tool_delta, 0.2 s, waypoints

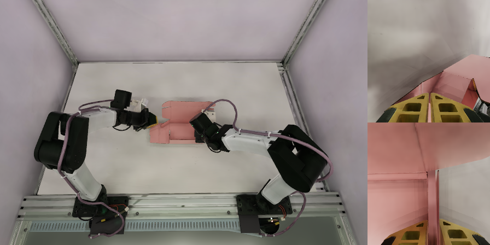R 85 812 410, -9 81 58, 99 10 2, 7. L -120 795 447, 75 63 20, 64 -76 1, 0. Camera 852, 0 87 49, 100 0 0

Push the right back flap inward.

R500500500500500500498 L499500501500500500500
